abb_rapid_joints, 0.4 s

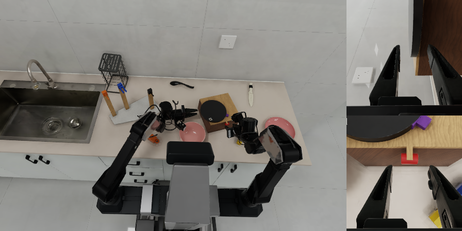R joints 8 106 -21 -44 6 -6, 353 -268 114, 75 22 -63, 28 -96 0, 41. L joints -32 158 -88 -71 -50 91, 444 -78 112, 16 -99 0, 0 0 -100, 30. Camera -172 47 1051, 53 0 -85, 2 -100 2
T_ROB_R: MoveAbsJ [8.4,106.0,-21.5,-43.9,6.3,-6.0], vmax, fine, tool0;
T_ROB_R: g_MoveTo 40.6;
T_ROB_L: MoveAbsJ [-31.9,158.1,-87.8,-71.4,-49.9,90.7], vmax, fine, tool0;
T_ROB_L: g_MoveTo 30.3;

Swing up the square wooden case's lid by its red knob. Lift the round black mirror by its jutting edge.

T_ROB_R: MoveAbsJ [8.9,111.7,-23.0,-48.3,6.1,-5.8], vmax, fine, tool0;
T_ROB_R: g_MoveTo 41.8;
T_ROB_L: MoveAbsJ [-34.2,161.3,-95.2,-67.1,-48.2,90.8], vmax, fine, tool0;
T_ROB_L: g_MoveTo 30.1;
